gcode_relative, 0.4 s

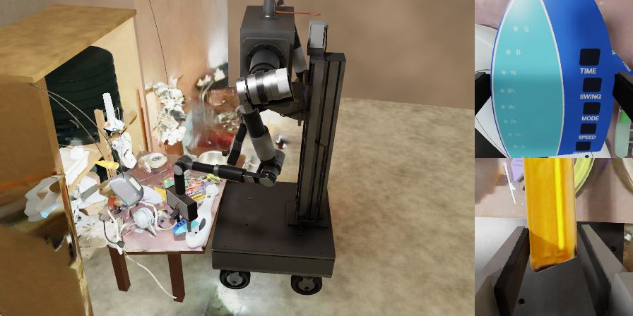R 239 -150 93, 31 1 -95, -1 -100 -1, 25. L 382 246 70, 0 0 -100, 75 -67 0, 69. Base. Camera 28 1542 1319, 8 -82 -56, -100 -10 0

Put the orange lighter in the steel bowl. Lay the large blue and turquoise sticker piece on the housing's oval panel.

T1 G91 G1 X50.7 Y-90.9 Z-5.5 A0.0 B4.8 C-9.9 S0.0
T2 G91 G1 X-42.1 Y-32.4 Z-2.4 A-0.1 B0.4 C25.9 S66.8
